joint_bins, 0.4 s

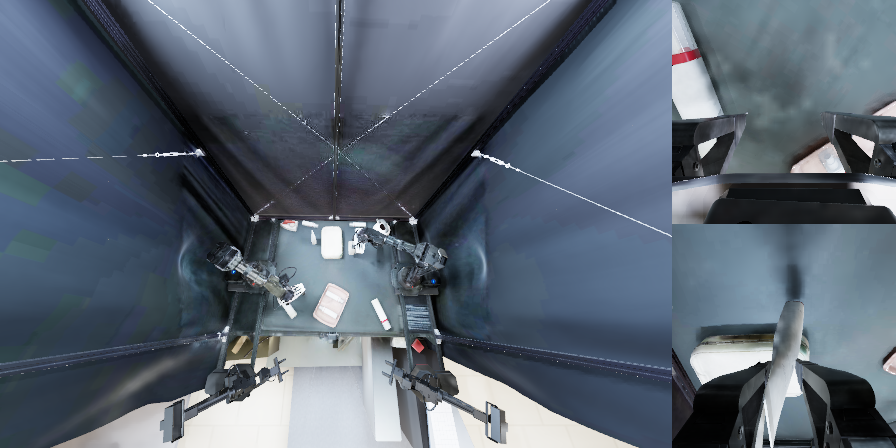R joints -30 -2 17 7 60 149, 172 -115 156, 3 24 -97, -100 2 -3, 20. L joints -29 -11 40 9 55 -156, -120 206 101, 6 -15 -99, 51 -85 16, 60. Camera -226 8 1254, 44 -1 -90, 1 -100 2

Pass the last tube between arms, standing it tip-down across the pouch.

126 128 134 125 121 125 0 115 110 154 110 102 107 255
